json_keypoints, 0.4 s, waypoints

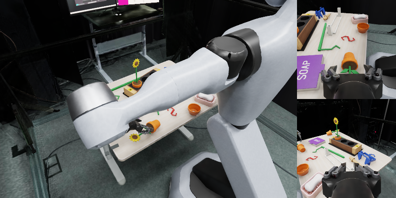R 389 -333 212, 53 72 -45, 80 -59 1, 23. L 268 283 84, 16 -73 -67, -97 -23 2, 82. Camera -252 611 825, 62 -41 -67, -56 -83 -1
{"right": {"points": [325.6, -419.1, 266.0, 372.3, -320.4, 211.8, 406.6, -345.7, 212.1]}, "left": {"points": [249.0, 370.3, 164.2, 218.9, 271.0, 85.3, 317.8, 294.6, 83.3]}}

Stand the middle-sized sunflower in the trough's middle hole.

{"right": {"points": [324.6, -419.1, 264.8, 370.5, -320.1, 210.2, 406.0, -346.3, 210.3]}, "left": {"points": [252.1, 359.7, 144.9, 221.8, 260.2, 66.1, 321.4, 284.2, 64.2]}}
